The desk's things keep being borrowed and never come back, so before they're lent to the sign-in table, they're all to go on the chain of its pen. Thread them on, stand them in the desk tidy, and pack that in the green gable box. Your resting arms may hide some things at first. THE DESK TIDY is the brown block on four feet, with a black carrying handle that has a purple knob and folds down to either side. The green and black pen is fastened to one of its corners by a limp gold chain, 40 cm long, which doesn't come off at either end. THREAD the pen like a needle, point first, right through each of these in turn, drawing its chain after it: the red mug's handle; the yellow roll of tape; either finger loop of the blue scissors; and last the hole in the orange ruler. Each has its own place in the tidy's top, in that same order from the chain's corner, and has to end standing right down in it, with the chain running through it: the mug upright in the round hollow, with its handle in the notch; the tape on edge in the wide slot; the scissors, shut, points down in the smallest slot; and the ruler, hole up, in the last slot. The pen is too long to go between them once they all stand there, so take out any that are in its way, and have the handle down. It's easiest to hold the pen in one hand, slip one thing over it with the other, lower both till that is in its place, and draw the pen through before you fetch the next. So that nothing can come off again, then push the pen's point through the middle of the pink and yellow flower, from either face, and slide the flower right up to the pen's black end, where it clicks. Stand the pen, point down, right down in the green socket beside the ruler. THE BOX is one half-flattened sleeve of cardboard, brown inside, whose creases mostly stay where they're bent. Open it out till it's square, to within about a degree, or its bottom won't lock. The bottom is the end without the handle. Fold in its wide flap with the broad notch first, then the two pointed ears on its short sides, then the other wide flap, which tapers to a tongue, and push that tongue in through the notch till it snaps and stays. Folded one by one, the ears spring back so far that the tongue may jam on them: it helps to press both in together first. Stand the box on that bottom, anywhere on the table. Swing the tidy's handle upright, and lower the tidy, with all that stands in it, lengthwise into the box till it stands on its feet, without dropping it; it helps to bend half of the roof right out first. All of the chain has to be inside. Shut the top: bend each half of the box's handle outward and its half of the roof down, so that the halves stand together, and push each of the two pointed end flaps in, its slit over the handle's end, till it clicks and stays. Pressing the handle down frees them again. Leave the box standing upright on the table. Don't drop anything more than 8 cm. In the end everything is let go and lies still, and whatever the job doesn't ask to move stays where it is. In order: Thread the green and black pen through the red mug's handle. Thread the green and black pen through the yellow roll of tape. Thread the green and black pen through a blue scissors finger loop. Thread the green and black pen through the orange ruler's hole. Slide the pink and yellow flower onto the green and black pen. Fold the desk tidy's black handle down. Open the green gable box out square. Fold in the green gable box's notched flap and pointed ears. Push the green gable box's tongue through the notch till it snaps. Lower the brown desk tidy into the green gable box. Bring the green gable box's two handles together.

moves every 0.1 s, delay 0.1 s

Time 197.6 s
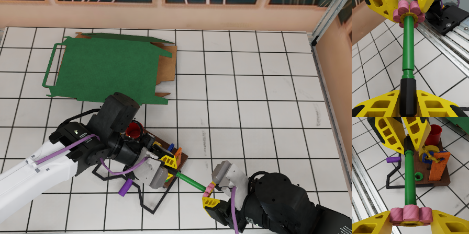C563 R522658286432561541556506583033 L505663299583551478454540421014

R492497502 L501497499
R493496502 L502496498
R494495501 L502495498501502497490
R496495499 L502496498501502498490
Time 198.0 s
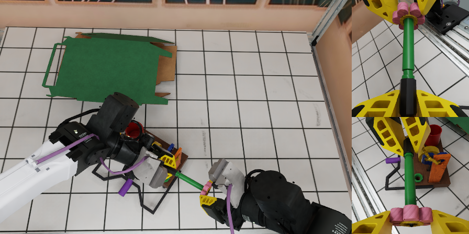C563 R521659287433562541556505583033 L504664299583552478454539420014

R497495499 L502496498501502498490
R497495499 L502496498501502498490
R497495499 L502496498501502498490
R497495499 L502496498501502498490
R497495499 L502496498
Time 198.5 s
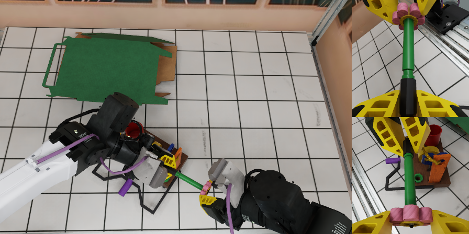C563 R520659287433562541556506583033 L504664299583552478454539420014

R497495499 L502496499
R498496500 L502496499
R500497500 L501498500
L501498501
